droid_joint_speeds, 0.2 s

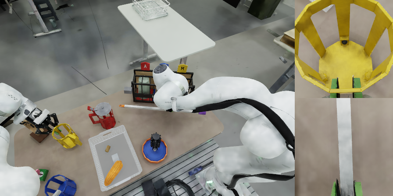R joints -38 -6 52 -131 -6 116 141, 446 -331 88, -15 -23 -96, -84 55 0, 14. L joints -2 35 5 -75 -26 78 145, 585 312 116, -48 -40 -78, -64 77 0, 17. Camera 21 49 943, 53 -27 -80, -45 -89 0

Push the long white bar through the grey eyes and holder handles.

[0.02, -0.36, -0.15, -0.12, 0.27, -0.09, -0.33, 1.00, 0.00, 0.00, 0.00, 0.00, 0.00, 0.00, 0.00, 0.99]
